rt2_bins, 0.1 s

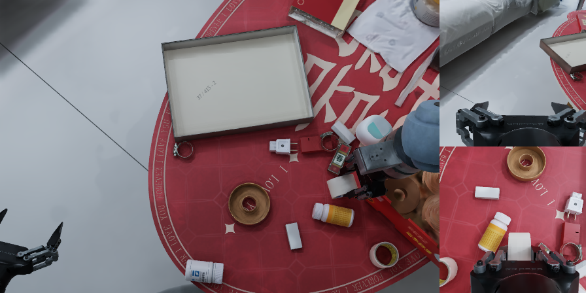R 352 -240 54, -6 25 -97, 97 23 0, 35. L 299 330 129, 77 -22 -59, -25 -97 3, 104. Camera 163 4 1101, 25 -1 -97, -2 -100 0

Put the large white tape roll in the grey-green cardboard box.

0 128 128 133 128 128 128 255 128 128 128 128 128 128 0
